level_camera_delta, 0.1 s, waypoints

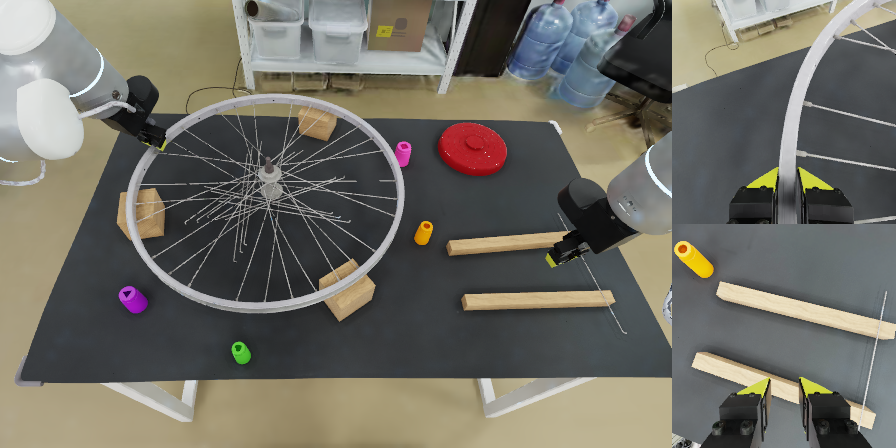R 425 595 339, -6 99 10, 93 2 36, 24. L -380 639 642, 13 94 32, 93 0 -38, 14. Camera 722, 3 83 56, 100 -4 0

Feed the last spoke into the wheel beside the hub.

R548515468499507498501 L501500500500500500486
